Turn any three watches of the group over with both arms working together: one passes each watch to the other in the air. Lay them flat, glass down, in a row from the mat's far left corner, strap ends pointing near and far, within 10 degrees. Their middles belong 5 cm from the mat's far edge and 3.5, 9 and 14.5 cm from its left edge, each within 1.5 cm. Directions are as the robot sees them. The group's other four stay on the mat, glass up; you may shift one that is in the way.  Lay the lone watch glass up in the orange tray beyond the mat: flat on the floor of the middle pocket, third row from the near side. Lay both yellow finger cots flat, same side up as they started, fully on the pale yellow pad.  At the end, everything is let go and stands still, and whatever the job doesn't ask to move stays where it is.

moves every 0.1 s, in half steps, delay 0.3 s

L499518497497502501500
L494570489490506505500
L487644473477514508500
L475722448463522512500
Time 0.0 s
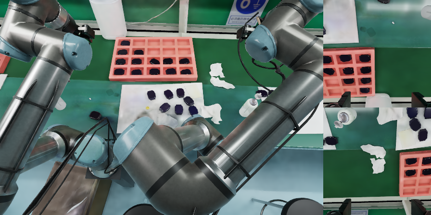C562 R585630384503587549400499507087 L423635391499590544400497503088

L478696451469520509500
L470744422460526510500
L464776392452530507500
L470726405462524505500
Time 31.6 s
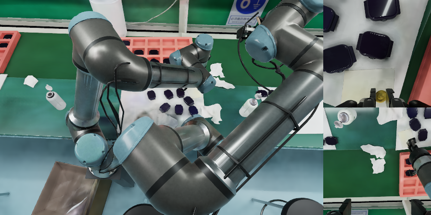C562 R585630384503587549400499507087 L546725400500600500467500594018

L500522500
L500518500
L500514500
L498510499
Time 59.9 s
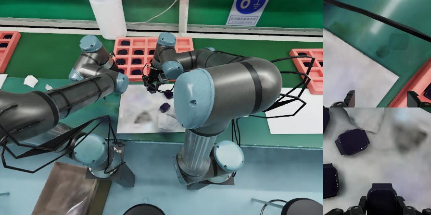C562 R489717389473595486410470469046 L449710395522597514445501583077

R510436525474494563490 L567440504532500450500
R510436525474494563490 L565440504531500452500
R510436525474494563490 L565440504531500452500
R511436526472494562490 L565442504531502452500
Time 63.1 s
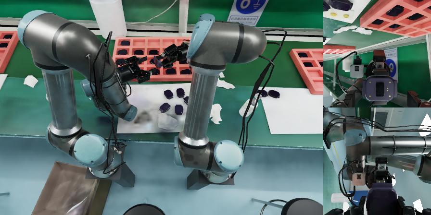C562 R495678401416488447510401506046 L493677400584512553447499585077

L526506516
L517504511
L512504509
L507504505500500500460
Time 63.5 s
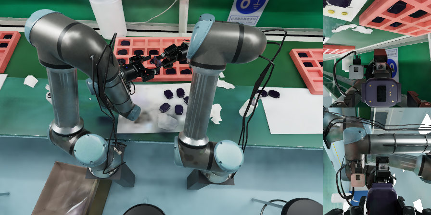C562 R495678401416488447510401507046 L497677402584512553447499585077

L503502503500500500460
L502502501500500500460
hold
L500502500500500500460
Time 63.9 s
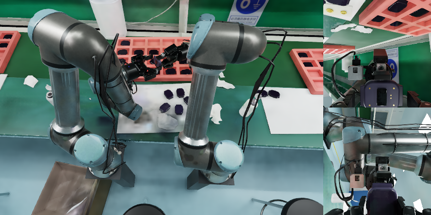C562 R495678401416488447510401506046 L498678403584512553447499585077

L501502498500500500460
L501502498499500502460
L501502498499500502460
hold
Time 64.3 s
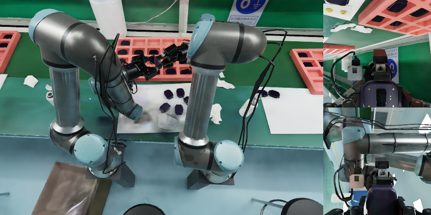C562 R495678401416488447510401506046 L498678403584512553447499585061

hold
hold
hold
R500500500500500500514
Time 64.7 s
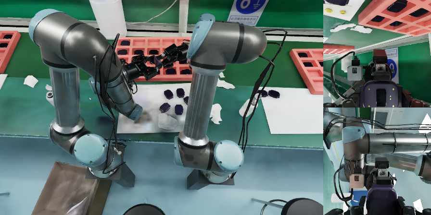C562 R495678401416488447510401506046 L498678403584512553447499585061

R500500500500500500510
R500500500500500500510
R500500500500500500510
R500500500500500500506
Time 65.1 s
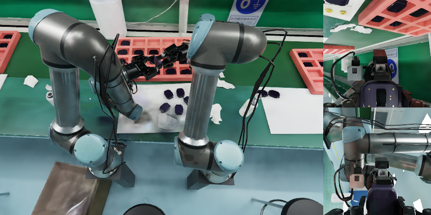C562 R495678401416488447510401506046 L498678403584512553447499585061

hold
hold
hold
hold
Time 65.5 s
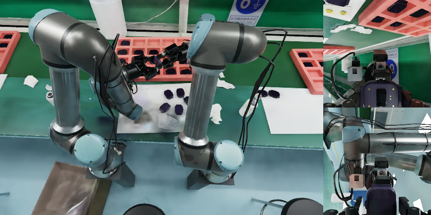C562 R495678401416488447510401506056 L499678403584513553447499585061

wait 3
R502500501 L493498497
R506500502 L484498492
R509502505 L475496486
R512502507 L467494481
R517510500501500496500 L463500479499502504490
R522518493502502490500 L462506481499504508490
R525526486503504486500 L462514483498504512490
R521524485503504486500 L468514488498504512490
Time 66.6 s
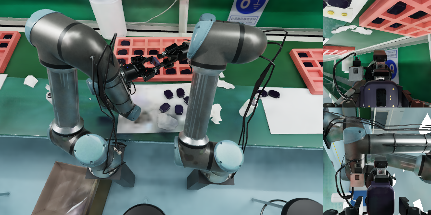C562 R495678402416488447510401506056 L496678401584513553447499585061

R522526481505506481500 L469518490496506516490
R521528478507506475500 L469522492494506521490
R523530474508508469500 L467526492492508527490
R519526477509506471500 L472524494493508525490
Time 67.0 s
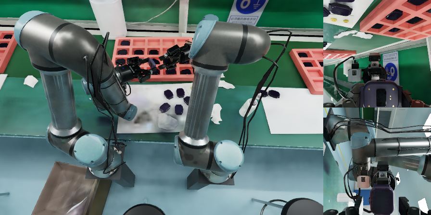C562 R498681400415492448506400505056 L492679399584517551448497586061

R518528475508508469500 L471526493492508527490
R518530475508508467500 L471528493492508527490
R521532474509510465500 L469532492491510529490
R518528477510508469500 L474528494491508524490
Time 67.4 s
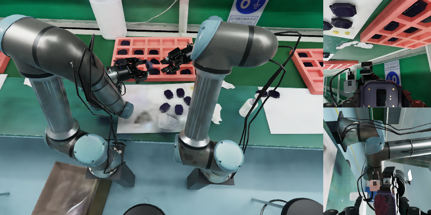C562 R501684397413505451493400501056 L488682398583527548452495587061

R518528475510508468500 L472528494490508526490
R518530475510508468500 L472530496491508529490
R521532474509510465500 L471530497490510531490
R518528477508508469500 L475526497493508525490
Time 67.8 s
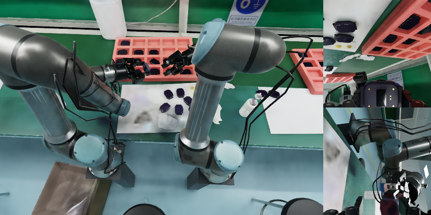C562 R503687395413517454481402498056 L484685398582537544455493589061

R518530475508508469500 L473528498492508527490
R518530475508508467500 L473530498492508527490
R521532474511510466500 L471532497490510531490
R518528477510508469500 L475528499492508527490
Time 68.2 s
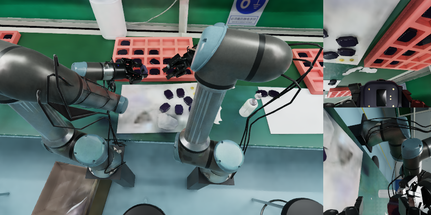C562 R505691392415531458468405495056 L481689397578548540459491591061

R520528476510508468500 L473528498492508527490
R520530476510508468500 L473528498494508528490
R521532474510510463500 L471530497493510529490
R518528477508508469500 L475526499494508526490
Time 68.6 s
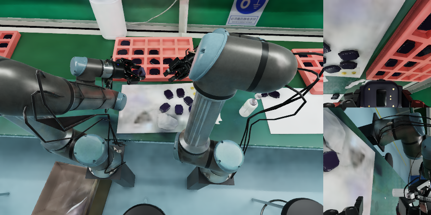C562 R507695388419545462454412493056 L478693397573559534464490593061

R518530475508510467500 L473528498492508527490
R518530475510510468500 L473530498491510529490
R519532473511510466500 L471532497490510531490
R518528477510508469500 L475528499492508527490
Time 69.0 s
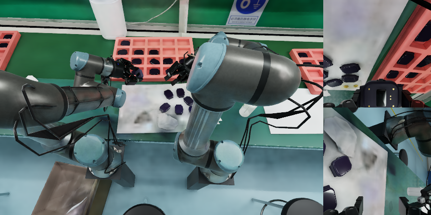C562 R509698386424556467443418491056 L475696396567567530468489594061

R518530475510508469500 L475528499492508527490
R518530475508508467500 L475530499491508529490
R519532473509508465500 L472532500492510531490
R518528477508508469500 L477528500494508528490
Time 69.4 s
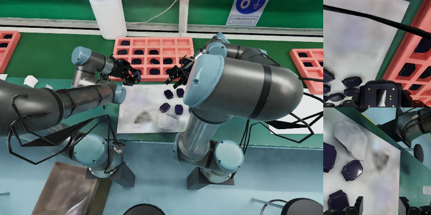C562 R512702382433569473431428490056 L471700396559577525473490596061

R518530477510508468500 L477528500494510528490
R518530475510508468500 L475530499491510529490
R519532473512510464500 L472532500490510531490
R518528477510508469500 L477528500493508525490
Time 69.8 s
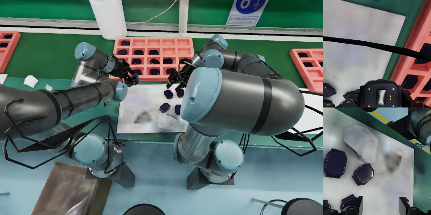C562 R514705379442578477422439490056 L468704395550584520478490597061

R518528477508508467500 L477528500492508527490
R518530475508508467500 L477530500492508527490
R519532473509510465500 L474534501490510531490
R518528477510508469500 L477530500492508527490
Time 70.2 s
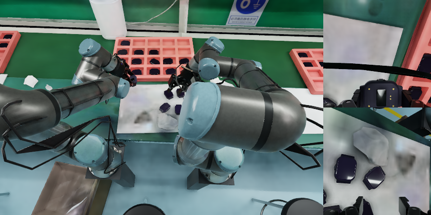C562 R516709377451585482414449490056 L465707395542589516482491598061

R518530477510508469500 L476530501492510527490
R518530477510508468500 L476532501493510529490
R518534475511510466500 L474534501492510531490
R517528479510508469500 L478530500492508527490
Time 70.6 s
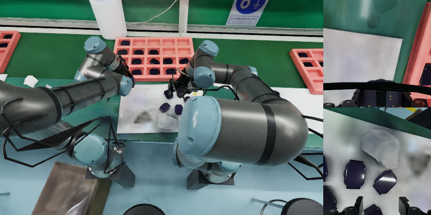C562 R518712374463592487408462492056 L462711395532594511487493599061

R518530477510508468500 L478530500492508527490
R518530477510508468500 L478530500492508527490
R518530477508508467500 L478532500492508527490
R517530479508508469500 L478530500492508527490
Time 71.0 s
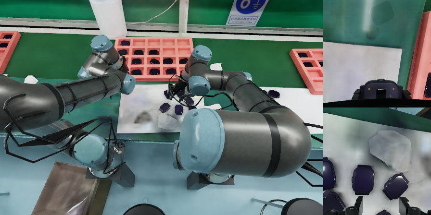C562 R520716371477597493403476494056 L459715395520598506492495600061

R514528480509508471500 L480530501493508525490
R514528482508508473500 L482528502493508523490
R512524485507506477500 L485524501494508521490
R509524487505504482500 L487522501496506516490
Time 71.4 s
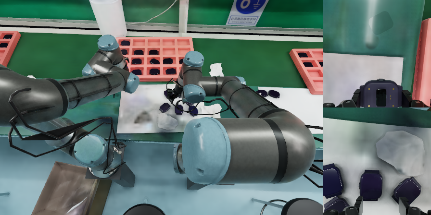C562 R522719368488599496401488496056 L457718394510599503495498600061

R509522488502502490500 L489520500498504510490
R507522488500502494500 L491520501500502506490
R506520490 L493520502
R506518490 L493520502
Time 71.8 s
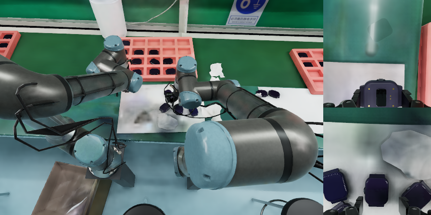C562 R524722366498600500400498499056 L455721394502600500498500600061

R503518493 L496518500
R502516494 L496518500
R501516496 L496516500
R501514496 L497514501
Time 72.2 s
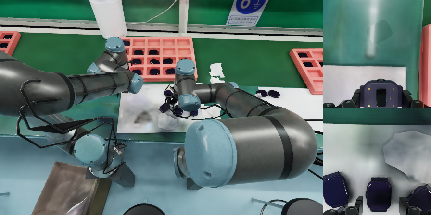C562 R525724365500600500400500499056 L454723394500600500499500600061

R501514496 L497514501
R501512498 L497512501
R501512498 L497512501
R503512499 L497512501
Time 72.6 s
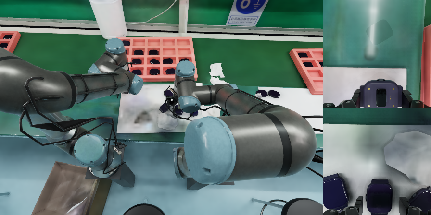C562 R525726365500600500400500499056 L454725394500600500499500600061

R503510499 L497510501
R503510499 L497510501
R501510498 L500510500
R501510498 L500510500
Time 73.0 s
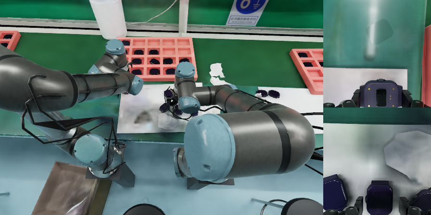C562 R525727364500600500400500499056 L453726394500600500499500600061

R501510498 L500510500
R500510500 L500510500
R500510500 L499510502
R500510500 L499510502
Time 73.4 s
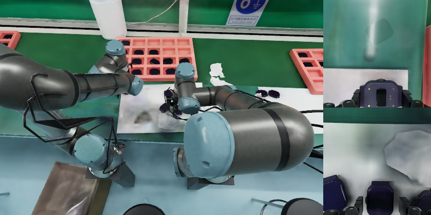C562 R525728364500600500400500499056 L453727394500600500499500600061

R501508498 L499508502
R501506498 L500506500
R501504498
R501504498
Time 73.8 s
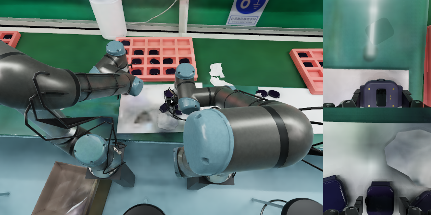C562 R525729365500600500400500499056 L453728395500600500499500600061

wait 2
R500504500 L502502501
R503506499500504500500 L504504500
R502510501 L504508500
R502514501 L504512500
R502516501 L503514499
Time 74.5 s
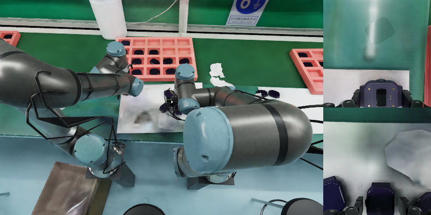C562 R525730364500600500400500499056 L453729394500600500499500600061

R500516500 L502516501
R500512500 L500512500
R500508500 L500510500
R500506500500500500460 L500506500500500500514
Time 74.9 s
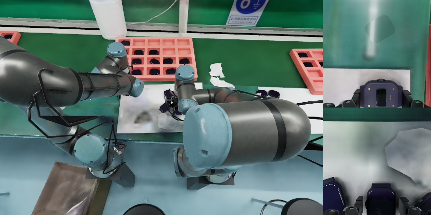C562 R525732364500600500400500501056 L454730394500600500499500600061

R500502500500500500460 L500502500500500500512
R500500500500500500460 L500502500500500500512
L500500500500500500513
R500498500500500500460 L500500500500500500509
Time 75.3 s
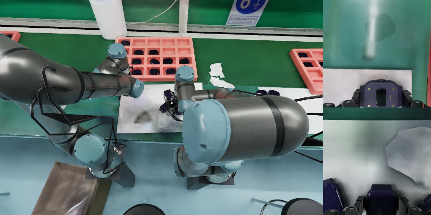C562 R525733364500600500400500501056 L454731394500600500499500600061

R500498500500500500460
R500498500500500500460
hold
hold
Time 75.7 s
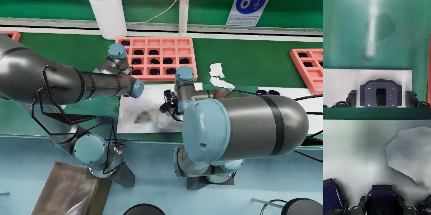C562 R525733364500600500400500501047 L454732394500600500499500600074

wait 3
R499492502 L500490500
R500484500 L500482500
R500470500 L500468500
R500460500 L501456503
R493450506499498508490 L507446503503498493500
R489446513496496516490 L514440503504496484500
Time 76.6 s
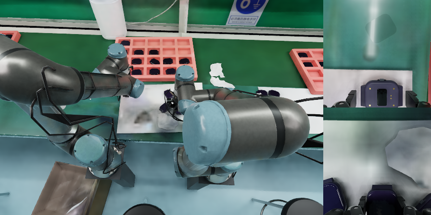C562 R525732364500600500400500501047 L454731394499600500499500600074

R478442524492492531490 L525438503508492473500
R470440533487488544490 L535436505511488461500
R465440542485486554490 L541434505514486454500
R460438547483484560490 L544436504516484448500
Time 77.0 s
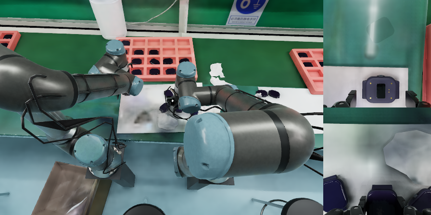C562 R524725365496600499400496500047 L455724394503600501497499600074

R459438551484484564490 L545434505516482446500
R456438552483484566490 L547434505517482444500
R456438554483484566490 L548432503517482444500
R458436554481484566490 L548432503517482444500
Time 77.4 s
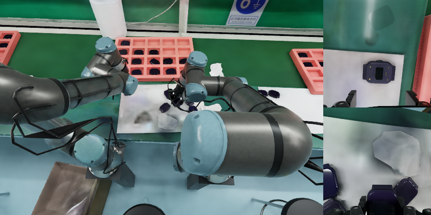C562 R520719369477597492403477496047 L459718395519598506492495600074

R458436554481484566490 L548432503517482444500
R458436554481484566490 L548432503517484444500
R458436554481484566490 L548432503517484444500
R458436554481484566490 L546432503517484444500
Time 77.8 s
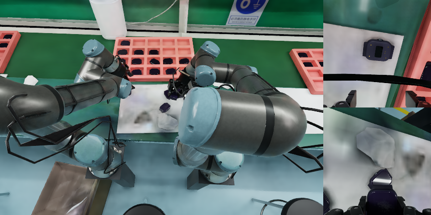C562 R515712375453587483413451492047 L465710395540590515483491598074

R460436553481484566490 L546432503515484444500
R460436553481486566490 L546432503515482444500
R460436553483486566490 L544432502516482442500
R459436555483486566490 L544432502516482442500
